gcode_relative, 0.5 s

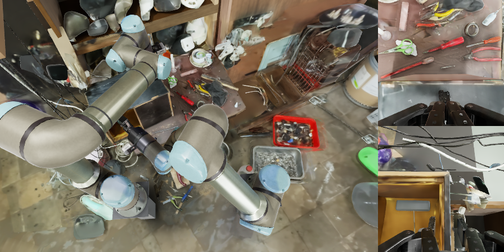R 314 323 228, 73 69 0, 0 0 100, 34. L 511 151 247, 6 -13 -99, -92 -40 0, 1. Camera -195 26 1057, 47 -2 -88, -7 -100 -2

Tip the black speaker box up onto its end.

T1 G91 G1 X12.1 Y11.6 Z-0.4 A0.0 B0.0 C0.0 S34.1
T2 G91 G1 X-0.3 Y0.1 Z1.1 A0.0 B0.0 C0.0 S0.0
